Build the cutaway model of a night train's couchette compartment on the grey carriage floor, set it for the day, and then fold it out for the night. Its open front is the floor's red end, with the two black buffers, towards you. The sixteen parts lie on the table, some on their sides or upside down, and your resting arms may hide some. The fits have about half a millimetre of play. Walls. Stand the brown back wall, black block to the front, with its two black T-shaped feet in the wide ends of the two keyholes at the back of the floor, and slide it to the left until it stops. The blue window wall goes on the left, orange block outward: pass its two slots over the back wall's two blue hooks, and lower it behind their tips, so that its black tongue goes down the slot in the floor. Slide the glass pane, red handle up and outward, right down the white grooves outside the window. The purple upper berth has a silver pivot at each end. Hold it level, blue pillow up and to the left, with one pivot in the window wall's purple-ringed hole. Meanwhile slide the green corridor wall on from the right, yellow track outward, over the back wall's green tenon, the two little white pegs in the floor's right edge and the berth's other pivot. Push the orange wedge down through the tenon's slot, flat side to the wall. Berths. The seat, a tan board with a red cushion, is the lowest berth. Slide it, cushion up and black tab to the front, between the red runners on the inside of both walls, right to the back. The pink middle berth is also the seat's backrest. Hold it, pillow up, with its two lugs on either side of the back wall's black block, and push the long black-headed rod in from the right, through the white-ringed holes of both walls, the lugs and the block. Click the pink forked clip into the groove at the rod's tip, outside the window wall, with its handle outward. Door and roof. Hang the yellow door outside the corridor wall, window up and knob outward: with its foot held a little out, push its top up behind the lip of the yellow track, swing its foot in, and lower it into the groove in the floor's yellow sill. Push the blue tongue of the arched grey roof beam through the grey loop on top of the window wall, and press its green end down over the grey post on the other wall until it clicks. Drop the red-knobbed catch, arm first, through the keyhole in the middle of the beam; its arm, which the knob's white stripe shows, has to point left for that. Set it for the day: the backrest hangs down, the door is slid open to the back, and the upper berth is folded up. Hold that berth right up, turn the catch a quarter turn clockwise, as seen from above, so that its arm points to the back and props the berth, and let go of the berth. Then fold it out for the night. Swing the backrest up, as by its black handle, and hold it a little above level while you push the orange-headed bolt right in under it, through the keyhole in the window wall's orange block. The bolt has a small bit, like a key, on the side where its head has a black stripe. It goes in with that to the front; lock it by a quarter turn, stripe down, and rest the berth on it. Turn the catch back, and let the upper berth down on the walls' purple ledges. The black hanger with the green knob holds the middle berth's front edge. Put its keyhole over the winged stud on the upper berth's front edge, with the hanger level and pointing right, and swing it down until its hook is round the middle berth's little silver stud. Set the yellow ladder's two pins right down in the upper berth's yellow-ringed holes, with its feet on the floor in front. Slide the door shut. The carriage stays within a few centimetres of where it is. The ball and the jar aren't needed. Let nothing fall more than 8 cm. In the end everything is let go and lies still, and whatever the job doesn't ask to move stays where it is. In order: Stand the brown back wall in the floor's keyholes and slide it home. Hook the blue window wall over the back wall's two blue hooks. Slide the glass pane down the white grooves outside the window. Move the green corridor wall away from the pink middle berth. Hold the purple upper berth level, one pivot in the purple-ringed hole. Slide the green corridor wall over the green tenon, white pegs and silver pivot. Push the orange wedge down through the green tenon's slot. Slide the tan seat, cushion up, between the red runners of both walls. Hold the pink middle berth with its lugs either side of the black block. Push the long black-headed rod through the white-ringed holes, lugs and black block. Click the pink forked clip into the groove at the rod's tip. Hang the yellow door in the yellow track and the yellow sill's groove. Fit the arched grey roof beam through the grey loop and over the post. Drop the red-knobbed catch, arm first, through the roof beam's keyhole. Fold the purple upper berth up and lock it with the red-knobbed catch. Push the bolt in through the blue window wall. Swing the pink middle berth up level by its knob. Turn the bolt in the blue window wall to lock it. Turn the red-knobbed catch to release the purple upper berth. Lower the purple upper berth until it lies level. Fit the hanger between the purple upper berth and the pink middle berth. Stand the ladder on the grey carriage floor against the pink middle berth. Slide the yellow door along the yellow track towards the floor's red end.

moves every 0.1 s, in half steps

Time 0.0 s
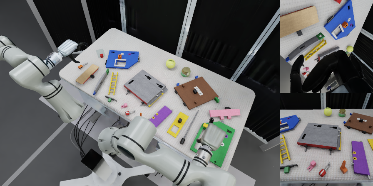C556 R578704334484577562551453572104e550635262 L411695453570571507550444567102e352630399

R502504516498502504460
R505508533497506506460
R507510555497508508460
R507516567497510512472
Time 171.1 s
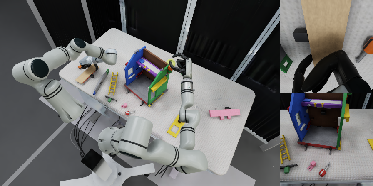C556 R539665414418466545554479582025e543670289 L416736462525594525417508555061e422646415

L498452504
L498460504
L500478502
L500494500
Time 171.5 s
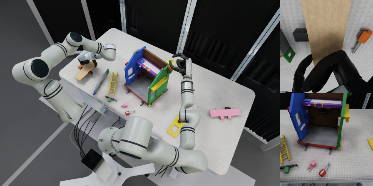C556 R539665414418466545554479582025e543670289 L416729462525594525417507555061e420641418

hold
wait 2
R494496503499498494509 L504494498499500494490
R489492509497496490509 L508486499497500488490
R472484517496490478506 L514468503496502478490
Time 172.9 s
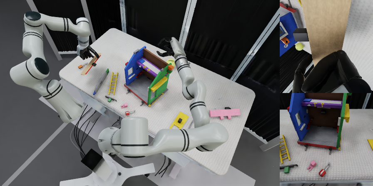C556 R521656424406522525518468593030e557644303 L428708461575565513440559554061e384617420

R462480522495486469500 L544442502495492469490
R472486517496490476500 L542452502494492475490
R472486515496492478500 L540454502494490481490
R474486516496492478500 L546450503494486481490
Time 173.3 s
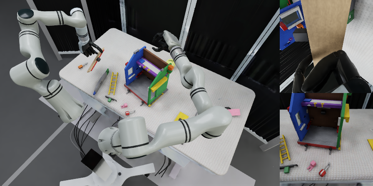C556 R515653428410539517505469595030e558630310 L437698460584552515447571547061e381614419

R470482517496490476500 L552444501494486479490
R481490512498494484500 L532464501495492485490
R475486514498494484500 L532464501495492485490
R470488517496494481500 L542454500494488483490
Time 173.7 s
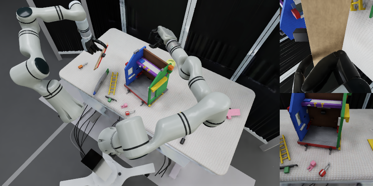C556 R511651431415552512496472596030e556620316 L445690460588543520453579540061e382612419

R460478522498492478500 L554444501494486479490
R475488514500496484500 L534464501495492485490
R470484517500498484500 L532464499495492487490
R462482522498500480500 L542454500494488483490
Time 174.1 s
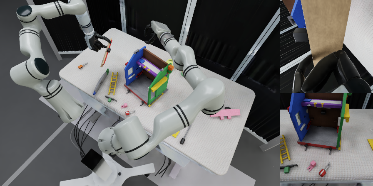C556 R505648434423562509491474596030e551610322 L453682460591534525459585533061e384611419

R445472527500498478500 L554444499492486479490
R464484517499500486500 L534464499495490485490
R466482515501500488500 L534464499495492485490
R466476519504504482500 L542454500494490483490
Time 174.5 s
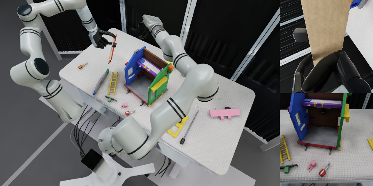C556 R498644439431571510488474596030e545602327 L461673460592524531467591526061e385610419

R452466521508502481500 L552444499494488479490
R467478513505502486500 L536462498495492485490
R477492508503502490500e477480512 L530468499497492488490
R481496508503502492500e481486512 L532466501495490487490
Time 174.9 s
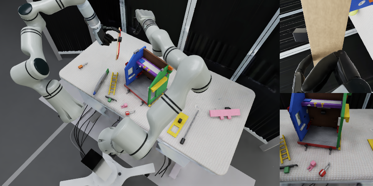C556 R492640441437576514488472595030e539597331 L469665459591516537475595520061e387609419

R477494506505500490500 L534464499495494485490
R481498504505502494500 L526472501497494490490
R481500504 L522480500497494492490
R486498503502500496500 L518484500499498494490
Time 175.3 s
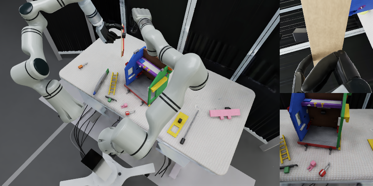C556 R489639442440578517488470595030e538597333 L474660459591511541481597517061e388608420

R488502501 L514486499499498494490
R490506501 L514488499499498494490
R490506501 L512488499499498494490
R490506501 L512490499
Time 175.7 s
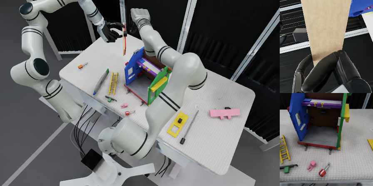C556 R488640443441579518488470595030e537597334 L476658459590508542484597516061e389608420

R490504501 L512490501498496496490
R490506501 L512490501498496496490
R492504499 L508492499
R494502499 L506496499
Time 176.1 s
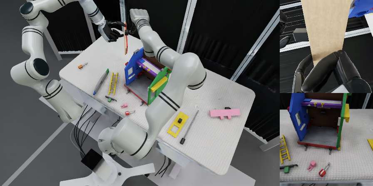C556 R487640443441579518488470594030e537598334 L477657459590507543485598515061e389608420

R496500500
R496500500
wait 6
R488508501500500502500
R476514502500498504500
R480510498
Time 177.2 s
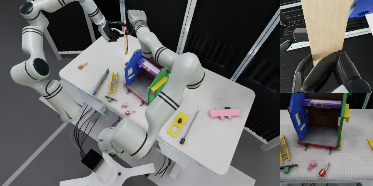C556 R484642443440578517487470594030e537600336 L478657459590507543485598515061e389608420

R492512501
R495516506
R493518505
R498514504502500502500
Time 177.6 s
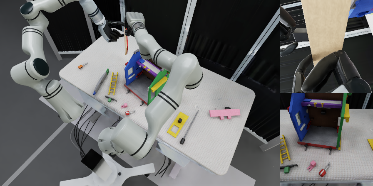C556 R482645444439578517487470594030e537602338 L478657459590507543485598515061e389608420

R500510504
R500512502
R500510504
R502512504
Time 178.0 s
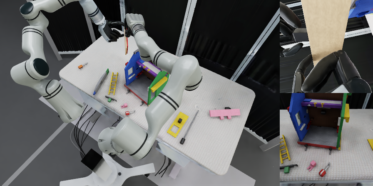C556 R481647444439577517487469594030e537605339 L478657459590507543485598515061e389608420

R502508504
hold
hold
R504498500500500500466
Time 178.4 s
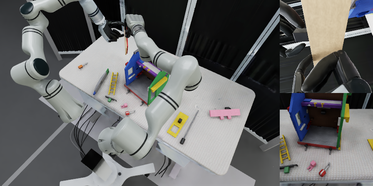C556 R481648445439577517487469594024e537606339 L478657459590507543485598515061e389608420

R504498500500500500466
R502500500500500500487
R502500500500500500487
R502500500500500500487
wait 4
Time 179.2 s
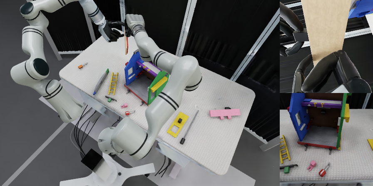C556 R481648445439577517487469594017e537606339 L478656459590507543486598515061e389608420

L498500502500500500520
L498500502500500500520
L498500502500500500517
L500500500500500500505
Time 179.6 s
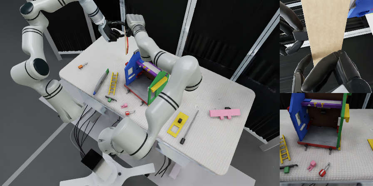C556 R482648445439577517487469594017e538606339 L478657459590507543485598515068e389608420

hold
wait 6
R497508492502498496490 L490500495
R496514481505494492490 L483498490
R492530463508484485490 L471504493500502498500
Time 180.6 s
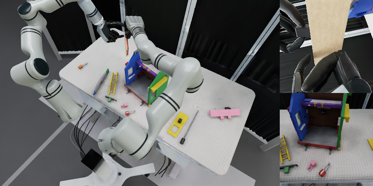C556 R481650442442580517482467593017e540609338 L475657458590507543486598515068e386609419

R491540453512480479490 L462510496501502494500
R489546447512478477490 L470532517503502488500
R489546445514478477490 L484550535504506484500
R494530463510486485490 L493544527501504488500
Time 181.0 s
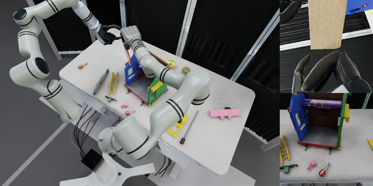C556 R479658432453587517463464586017e547618333 L470664461592499539494598518068e379615418

R493528467507486487490 L493544527499498490500
R494530463510484483490 L495552532499498490500
R488536457510482483490 L488564537497496492500
R489536453512482481490 L487564531495494493500
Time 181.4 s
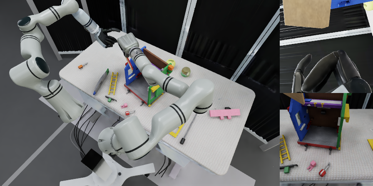C556 R478665424462591518449463578017e550625329 L468674468591493541500599517068e378624419

R489540449512480477490 L483566528494492497500
R492532461508484485490 L486550519496494500500
R490534459510484485490 L493530511
R489540451514480479490 L495520508498498498500
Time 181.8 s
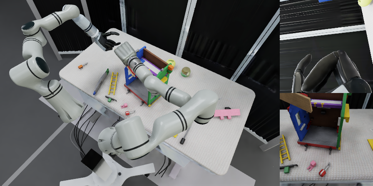C556 R476672415473594522435465568017e553632323 L466682471590493544500599515068e379630419

R488532459508484485490e508524477 L495516506
R492532461508486485490e506522477 L498508502
R491538453514480477490
R492534461508484485490
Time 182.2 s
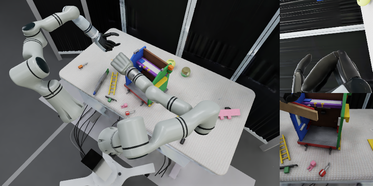C556 R475680406483595526422471556017e555639316 L466683472589493544501599514068e379631418

R495536467510490483490
R497546466517492474490
R498560462517498470490e496514502
R505560472521504470490
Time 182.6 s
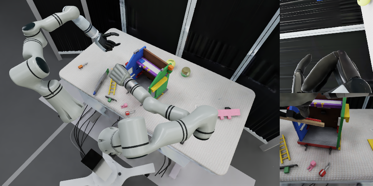C556 R475689401501592538416480551017e554644315 L466683472589493544501599514068e379631418

R504562476521506472490
R502562476519508472490e479552508
R504564476519508472490e473558505
R506566477521508472490
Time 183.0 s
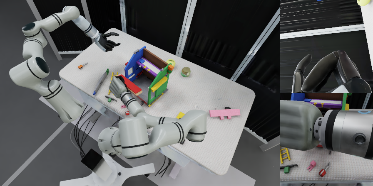C556 R477702396524582551415492553017e550654315 L466683472589493544501599514068e379631418

R506564477523508470490
R504562476521508470490
R499536486512504483490
R499530490509504487490
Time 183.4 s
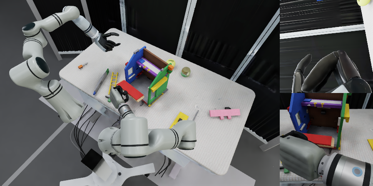C556 R478713393542568560417501556017e543667311 L466683472589493544501599514068e379631418

R505534490514504483490
R501542486512504483490
R499520494509502491490
R498514496507502495490
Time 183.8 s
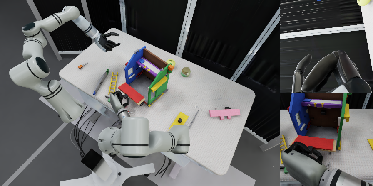C556 R479719391548561564418504558017e539672309 L466683472589493544501599514068e379631418

R502516498507502493490
R500520496507502493490
R500516498507500495490
R498514498505500494490
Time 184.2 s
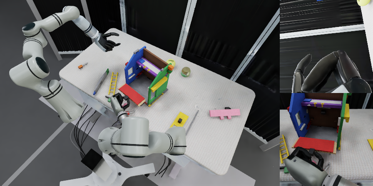C556 R479722391551555566419506558017e536675309 L466683472589493544501599514068e379631418

R500508498505502494490
R498510500
R500512502504500496490
R500510500
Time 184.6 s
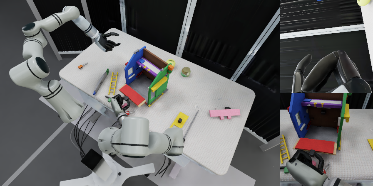C556 R480725391553552567419507559017e534677308 L466683472589493544501599514068e379631418

R498504500
hold
hold
hold
R504502504
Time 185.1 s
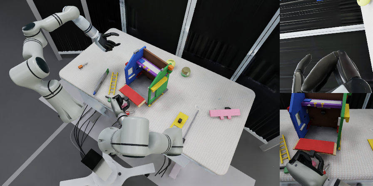C556 R480725391553551567419506559017e534677309 L466683472589493544501599514068e379631418

R507502507502500500490
R509502509504500500490
R509502511
R503500506
